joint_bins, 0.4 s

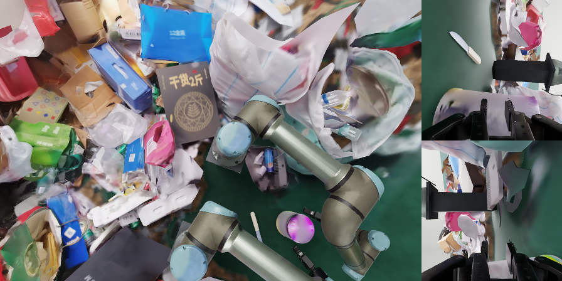R joints 248 -6 49 -54 -105 88, -466 -97 111, 97 -12 -20, -20 4 -98, 26. L joints -103 -13 66 -66 -70 -85, -468 91 111, 82 -54 -21, 18 -11 98, 26. Camera 12 -14 1308, 8 -21 -98, -94 -35 0

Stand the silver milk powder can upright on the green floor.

132 125 115 145 131 130 216 124 121 120 143 123 127 216
